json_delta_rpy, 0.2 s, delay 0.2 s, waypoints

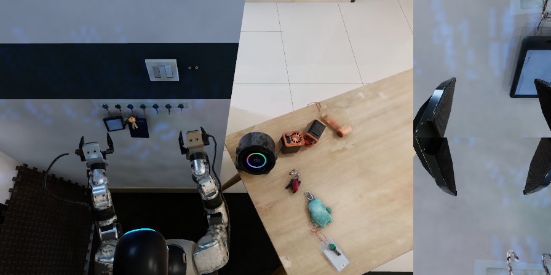R 422 -127 231, 99 7 -12, -7 100 0, 69. L 447 216 228, 100 9 5, 9 -99 -12, 80. Camera -56 -124 1121, 45 -5 -89, -13 -99 -1

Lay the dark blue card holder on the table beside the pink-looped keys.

{"right": {"position": {"x": 4.8, "y": 66.5, "z": 5.9}, "rotation": {"roll": 1.6, "pitch": -2.0, "yaw": 5.4}, "grip": 0.88}, "left": {"position": {"x": 0.2, "y": 0.1, "z": -0.3}, "rotation": {"roll": -0.3, "pitch": -0.3, "yaw": -0.2}}}
